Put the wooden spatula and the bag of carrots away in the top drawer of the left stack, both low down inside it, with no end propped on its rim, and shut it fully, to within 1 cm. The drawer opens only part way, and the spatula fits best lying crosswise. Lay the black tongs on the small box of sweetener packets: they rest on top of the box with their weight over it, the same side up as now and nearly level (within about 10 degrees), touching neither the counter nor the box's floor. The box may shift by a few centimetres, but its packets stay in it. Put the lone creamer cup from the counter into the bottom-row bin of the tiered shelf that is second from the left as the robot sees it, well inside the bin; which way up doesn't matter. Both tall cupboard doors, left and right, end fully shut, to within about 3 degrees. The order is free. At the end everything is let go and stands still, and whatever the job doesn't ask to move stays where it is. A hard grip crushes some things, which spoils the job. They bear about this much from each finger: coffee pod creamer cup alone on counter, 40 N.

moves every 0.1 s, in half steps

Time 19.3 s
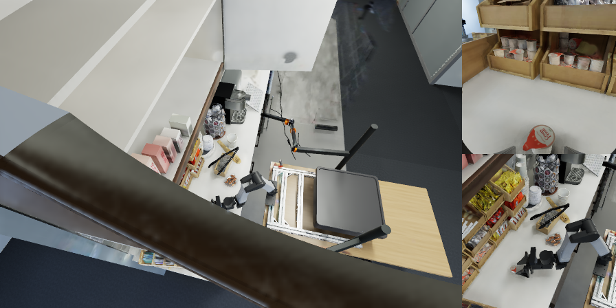C558 R456870367402517486486500599057

R473526501
R473526501
R473524501
R473524501
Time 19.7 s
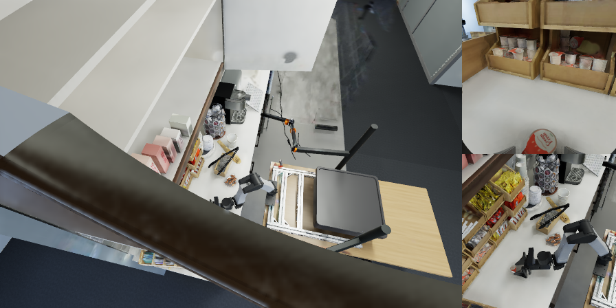C558 R453871366402516486486500599057

R477524502
R482524503
R489524503
R491522504
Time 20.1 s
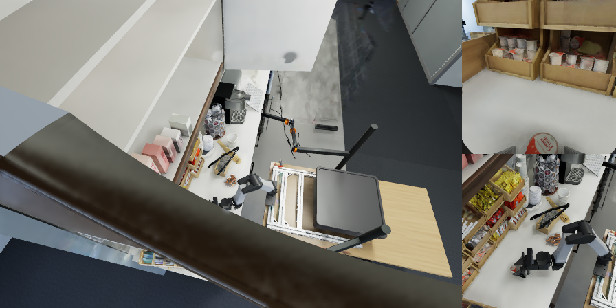C558 R451871366402516486486501599057

R491520504
R491520504
R491520504
R493518504
R497512503
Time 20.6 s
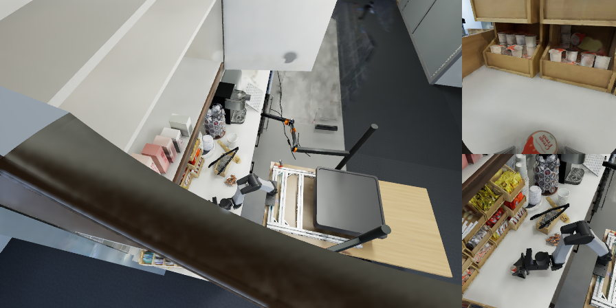C558 R451874366403517486485500599057

R498504501
hold
hold
hold
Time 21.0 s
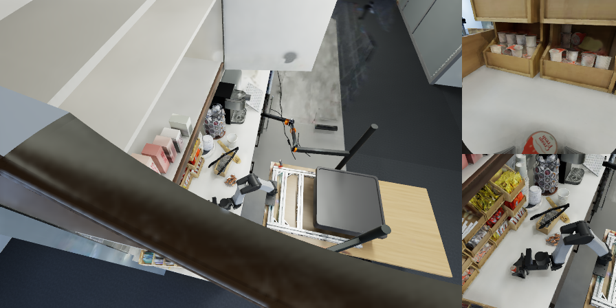C558 R450874366403517485485501599057

hold
R502502501502500499461
R502502501502500499461
R502502501501500498474
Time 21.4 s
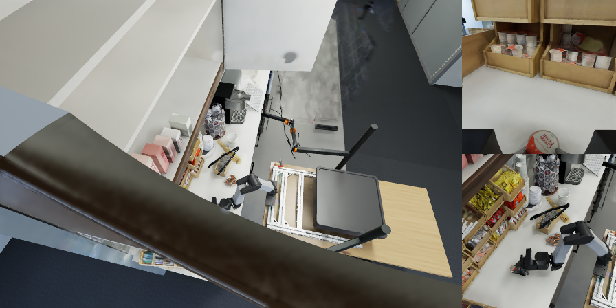C558 R450874366403517485485500599027

R502502501501500498491
R502502501500500500491
R502502501501500498491
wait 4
R496458501501514504490
R489416503500528508490
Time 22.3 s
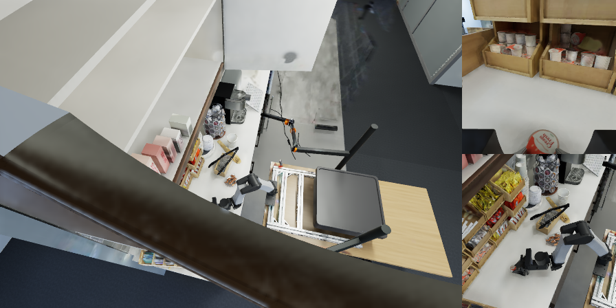C558 R450873367402518488487499599027

R479402500501542513490
R470394489498550520490
R448418493498554522490
R437452511499556518495
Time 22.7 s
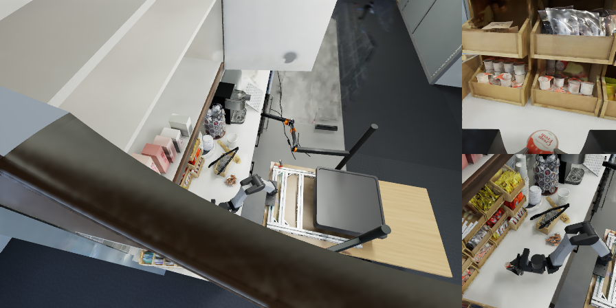C558 R443858363400507507507499600023

R425486531499544510495
R424516541502530501495
R426526548504518495505
R443518538504510495500
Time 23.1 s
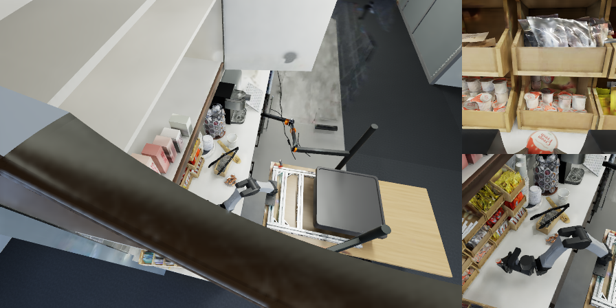C558 R430857367402504521521500598023

R442510529503506497500
R435508517
R419510514
R440514508
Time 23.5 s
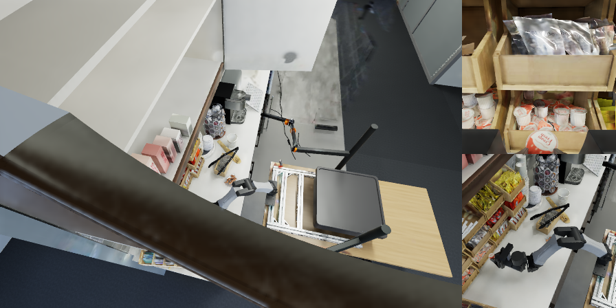C558 R419856371403503524524500597023

R439518516
R439520516502496494500
R435518511
R441518510
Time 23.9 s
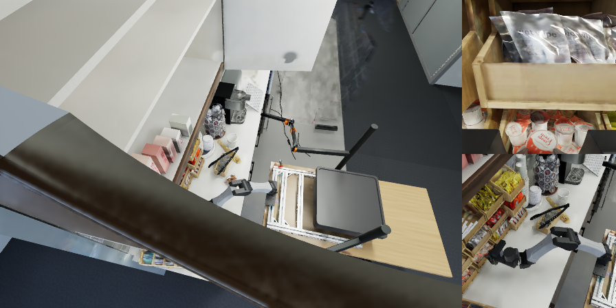C558 R409856375403504524524500597023

R452520509
R463520504
R472522502
R475522501
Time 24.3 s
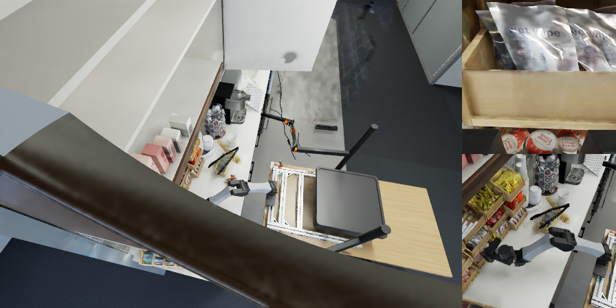C558 R403857377403505523523500597023

R477520502
R483518501
R487518502
R487520502
